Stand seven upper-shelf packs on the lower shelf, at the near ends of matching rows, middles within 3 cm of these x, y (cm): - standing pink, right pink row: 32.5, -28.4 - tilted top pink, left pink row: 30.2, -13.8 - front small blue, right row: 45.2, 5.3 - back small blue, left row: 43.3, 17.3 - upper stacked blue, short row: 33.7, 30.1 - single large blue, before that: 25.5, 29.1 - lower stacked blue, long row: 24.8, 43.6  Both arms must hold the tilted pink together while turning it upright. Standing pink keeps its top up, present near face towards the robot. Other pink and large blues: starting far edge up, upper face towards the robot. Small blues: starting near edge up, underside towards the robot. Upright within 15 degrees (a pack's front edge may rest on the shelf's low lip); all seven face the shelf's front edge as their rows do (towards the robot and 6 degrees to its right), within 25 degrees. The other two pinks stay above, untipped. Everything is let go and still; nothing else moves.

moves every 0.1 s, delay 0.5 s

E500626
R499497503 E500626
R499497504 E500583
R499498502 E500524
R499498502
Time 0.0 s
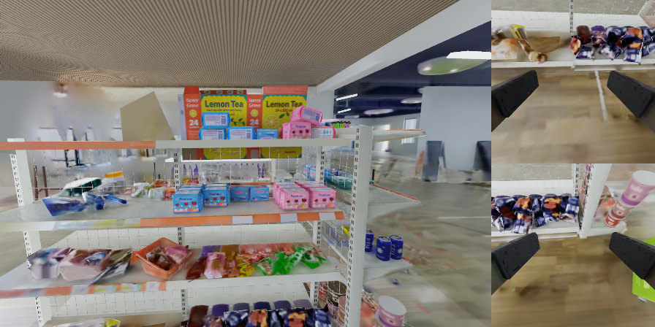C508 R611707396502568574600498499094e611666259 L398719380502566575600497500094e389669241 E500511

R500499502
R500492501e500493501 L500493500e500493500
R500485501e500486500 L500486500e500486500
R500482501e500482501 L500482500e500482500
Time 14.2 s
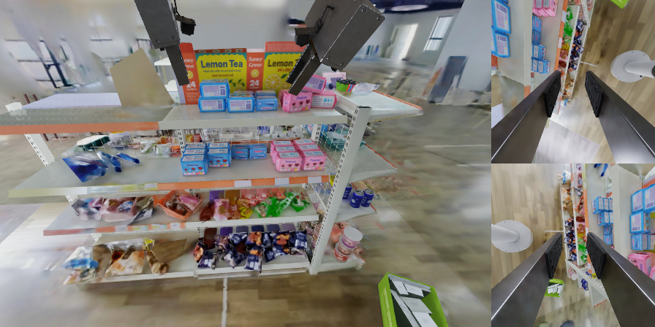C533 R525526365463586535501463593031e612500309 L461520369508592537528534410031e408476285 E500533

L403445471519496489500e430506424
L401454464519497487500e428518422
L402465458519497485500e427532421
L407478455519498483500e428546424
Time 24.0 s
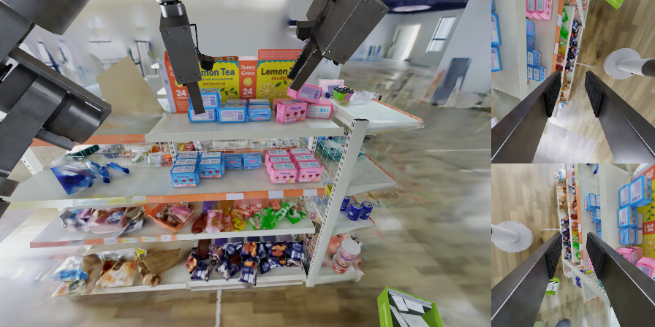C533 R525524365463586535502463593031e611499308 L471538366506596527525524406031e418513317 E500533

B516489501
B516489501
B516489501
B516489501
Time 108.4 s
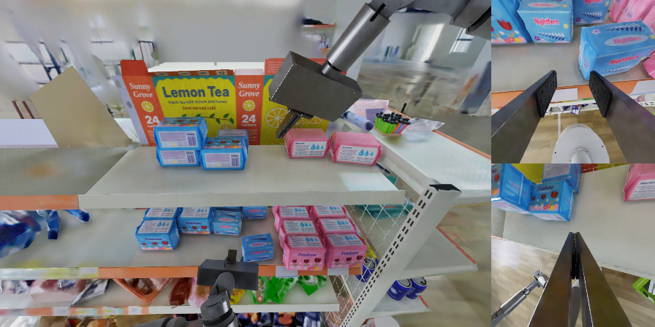C533 R520555365461585535592535517000e621501307 L492670349507569572600500491042e418649277 E500533

L500503539e495483529
L499501536e494481530
L499499536
L499499535
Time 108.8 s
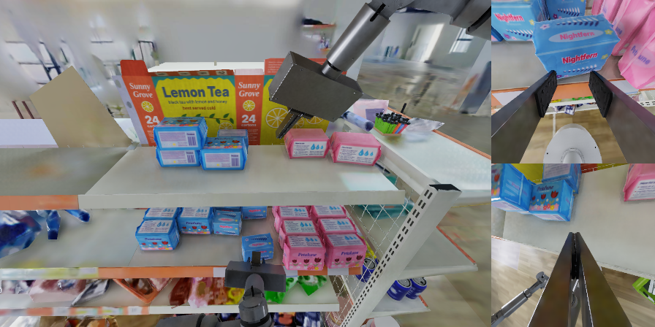C533 R520555365461585535592535517000e621501307 L509673351507570571600500490042e431643281 E500533

L499499535
L500498535e499479523
L501498535e500477524
L499498536
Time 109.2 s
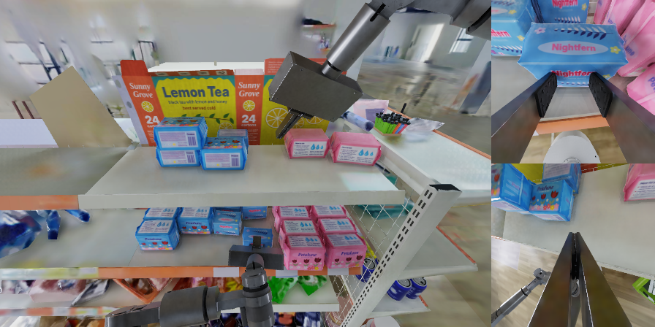C533 R520555365461585535592535517000e621501307 L510674366508570571600499490042e430637291 E500533

L499499520
L499499506
hold
hold
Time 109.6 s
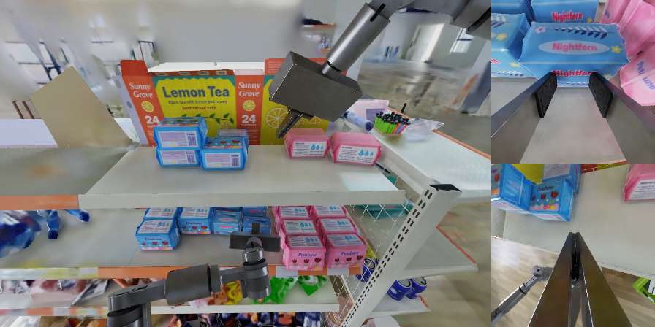C533 R520555365461585535592535517000e621501307 L510674381508570571600499490042e430630299 E500533

hold
L500498475
L500496450
L500498440
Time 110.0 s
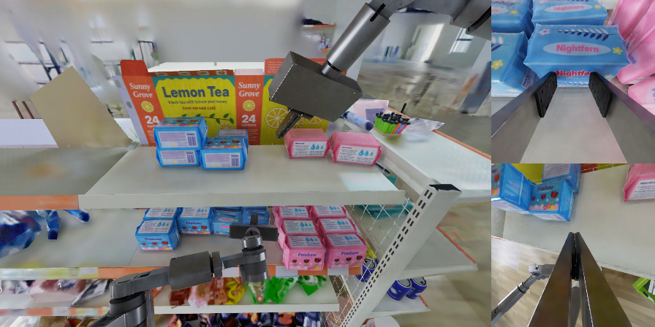C533 R520555365461585535592535517000e621501307 L508674389507569572600499491042e431626302 E500533

L499497441500501501500e495514488
L499493443498501499495e494510492
L497488446497501498495
L495480450494502495488
L495472453491504492489
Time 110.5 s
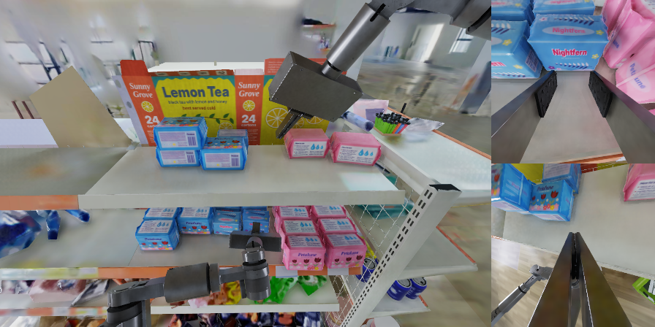C533 R520555365461585535592535517000e621501307 L510672375508569572600499490042e429630299 E500533

L492465457489504490482
L491460459487504489484e495498505
L491457464488504490487e501493509
L492454469490504491491
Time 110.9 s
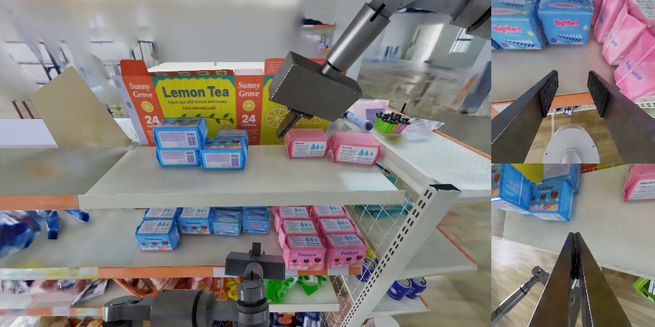C533 R520555365461585535592535517000e621501307 L509669354509571570599498489039e428635294 E500533

L494450479492503493491
L494448488494503495494
L495443495496502496500e522463528
L496441500496501497500e517451537
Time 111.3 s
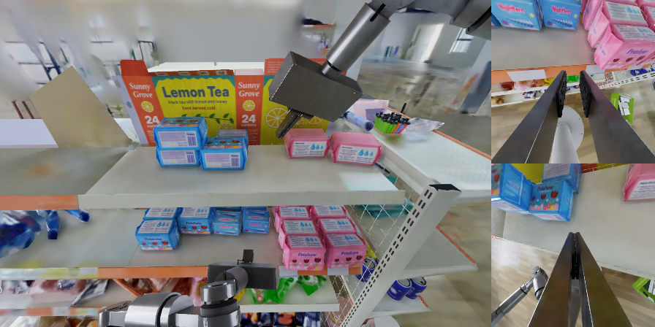C533 R520555365461585535592535517000e621501307 L506653333525580555597480485013e426637293 E500533

L495439503497501498500
L495440502498501498500
L495439502498502499500e493428543
L494438503498502499500e492428536
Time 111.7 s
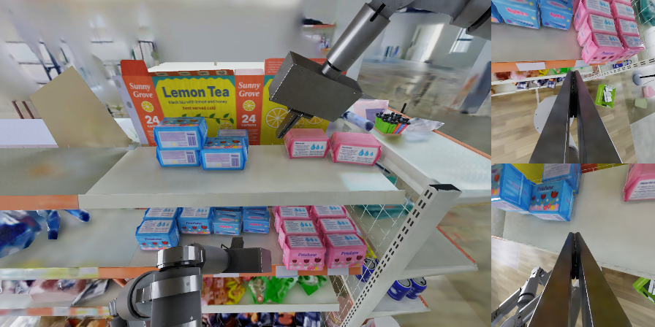C533 R520555365461585535592535517000e621501307 L502631325535583544594469484000e433629298 E500533

L494438504498501498500
L495439503498501498500
L495440501498501498500e490435516
L494439501498501498500e484433514
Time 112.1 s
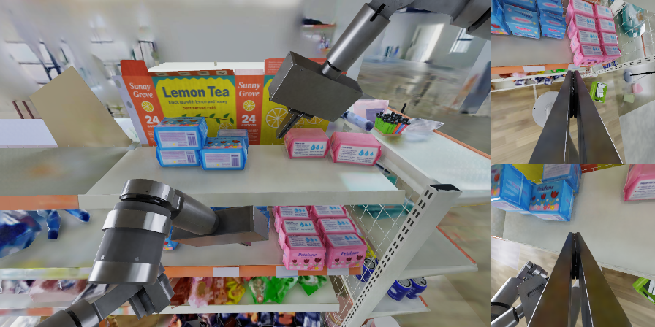C533 R520555365461585535592535517000e621501307 L501606325538583539592465484000e436606314 E500533

L496464502
L499490500
hold
hold
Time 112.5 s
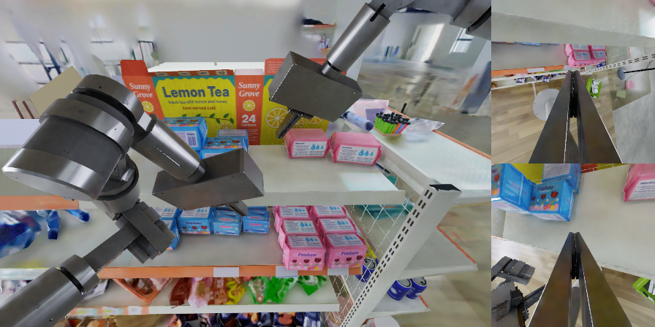C533 R520555365461585535592535517000e621501307 L498581326541584535591462484000e435580325 E500533

hold
L499499504500500502500e494494502
L495498515502501505500e476480507
L488495530503502507500e453464510
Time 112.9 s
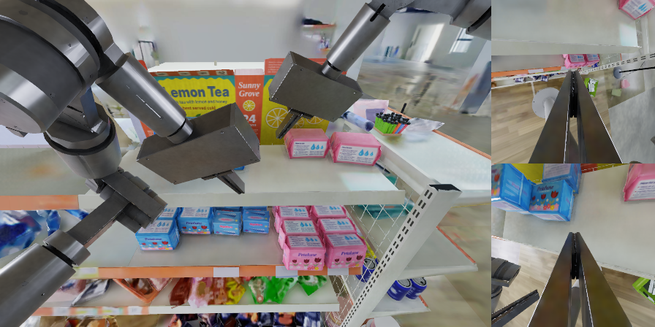C533 R520555365461585535592535517000e621501307 L497568327543584534590460484000e430564328 E500533

L480492544502502508500e436451508
L471486555500499505500e426444501
L463479561499495500500e424445493
L460473561499494496500e431451486
L464472551500494494500e445462483
L475479533501495495500e466477487
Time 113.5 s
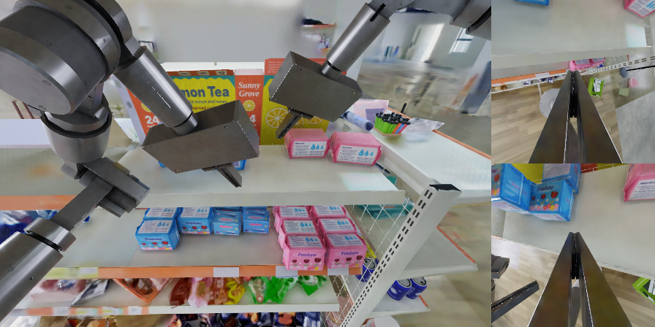C533 R520555365461585535592535517000e621501307 L494568335537586534593468480000e418555330 E500533

L490491513e487491495
L498498502
hold
hold
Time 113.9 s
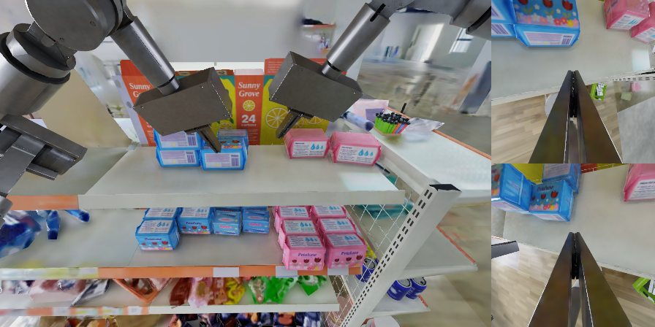C533 R520556365461585535592535517000e621501307 L480559359536586535593467485000e390535328 E500533

hold
B501504500
B502509500
B503514500
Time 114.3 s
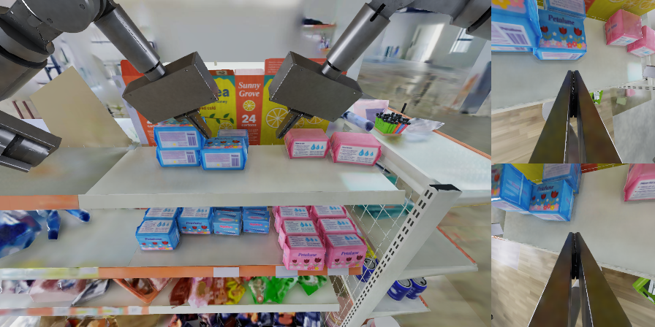C533 R520556365461585535592535517000e621501307 L476556365538585537593464488000e382530325 E500533

B504517500
B505518500
B505518500
B505518500
B505518500
B505518500
B506518500
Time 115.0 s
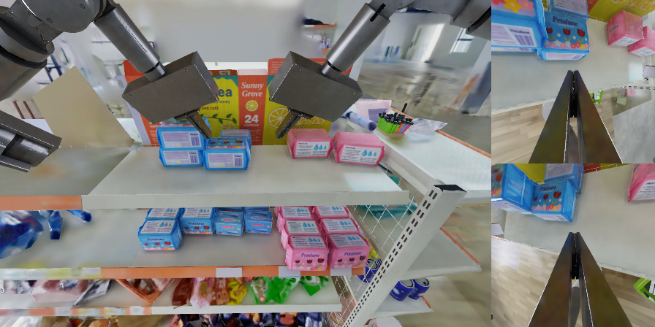C533 R520556365461585535592535517000e621501307 L476556365538585537593464488000e382530325 E500533

B506518500
B506518500
B505518500
B505518500
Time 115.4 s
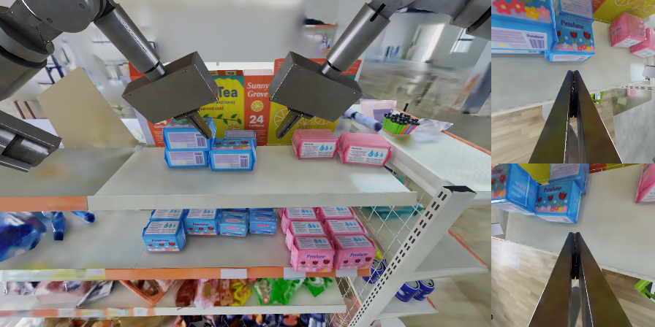C533 R520556365461585535592535517000e621501307 L476556365538585537593464488000e382530325 E500533

B505518500
B505518500
B505518500
B505518500
